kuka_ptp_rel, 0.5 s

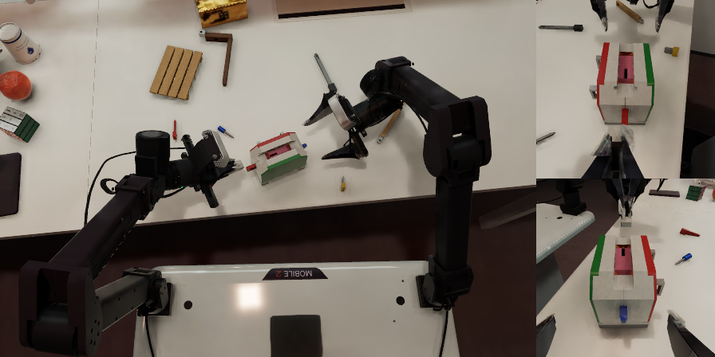R joints 12 133 98 -80 -69 -119, 337 -65 89, -36 88 -32, 93 38 0, 86. L joints -9 71 32 -7 46 41, 272 134 108, 34 -79 -51, -92 -39 0, 8. Camera -36 55 902, 33 0 -95, -3 -100 -1

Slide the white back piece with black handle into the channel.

R: GRIP(87.5)
L: PTP_REL {A1 -4.44, A2 2.68, A3 1.40, A4 3.88, A5 -2.91, A6 -3.82}
L: GRIP(0.0)
